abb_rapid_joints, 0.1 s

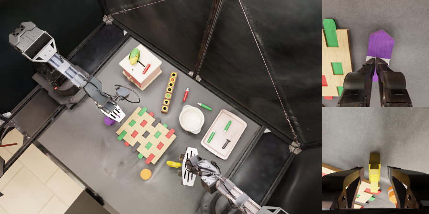R joints -11 -14 56 14 36 129, 20 -208 66, -11 23 -97, -88 -47 -2, 37. L joints 3 0 41 2 49 -86, 11 181 47, 0 -1 -100, 2 100 -1, 0. Camera -63 -174 1107, 22 18 -96, 61 -79 -1
T_ROB_R: MoveAbsJ [-11.3,-14.2,55.8,14.0,36.1,129.1], vmax, fine, tool0;
T_ROB_R: g_MoveTo 37.1;
T_ROB_L: MoveAbsJ [3.0,-0.3,41.2,1.7,49.2,-86.3], vmax, fine, tool0;
T_ROB_L: g_MoveTo 0.0;

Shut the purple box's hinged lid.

T_ROB_R: g_MoveTo 38.3;
T_ROB_L: MoveAbsJ [2.8,-0.3,40.9,1.6,49.3,-86.1], vmax, fine, tool0;
T_ROB_L: g_MoveTo 0.5;
